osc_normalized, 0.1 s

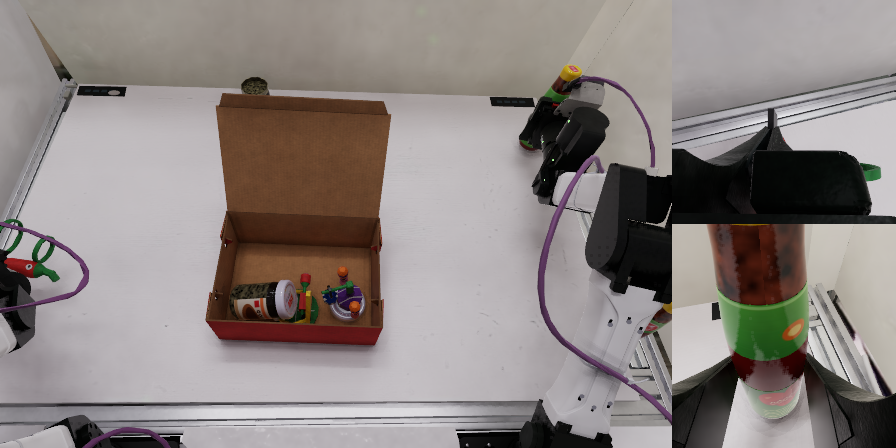R 625 -470 79, 96 -25 -11, -25 -97 0, 51. L 273 551 106, 39 87 -29, 91 -31 29, 5. Camera -1 5 702, 51 -4 -86, -2 -100 4

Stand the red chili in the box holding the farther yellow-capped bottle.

[0.005, -0.001, 0.034, -0.004, -0.021, 0.000, 0.76, 0.000, 0.000, 0.000, 0.000, 0.000, 0.000, 1.00]
